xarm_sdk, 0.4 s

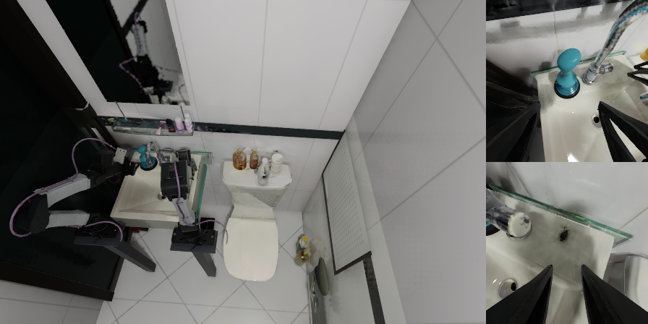R 382 -117 160, 62 30 -72, 43 -90 0, 39. L 321 133 259, 75 -21 -62, -26 -96 0, 82. Camera -338 -482 1302, 56 4 -83, 7 -100 0
right.set_servo_cartesian([381.8, -117.2, 159.9, -179.9, -43.8, 25.6])
right.set_gripper_position(371)
left.set_servo_cartesian([321.4, 132.8, 258.9, 179.8, -51.5, -15.2])
left.set_gripper_position(776)

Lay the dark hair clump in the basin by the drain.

right.set_servo_cartesian([398.6, -104.7, 165.6, -180.2, -47.3, 27.6])
right.set_gripper_position(366)
left.set_servo_cartesian([335.2, 128.1, 267.4, 179.6, -54.7, -14.5])
left.set_gripper_position(766)
